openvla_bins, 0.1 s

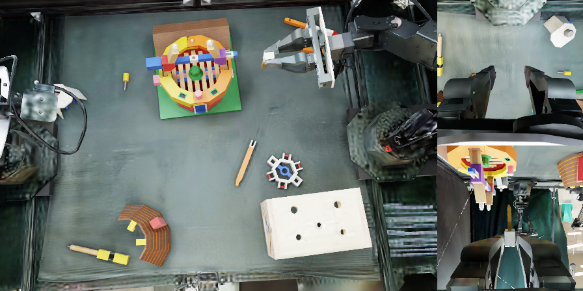R 101 -171 683, -96 16 23, 11 97 -23, 13. L -365 -31 650, 0 22 98, -6 -97 22, 37. Camera 901, 0 -23 -97

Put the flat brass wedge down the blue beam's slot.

119 120 131 128 126 127 0 128 128 128 128 128 128 152
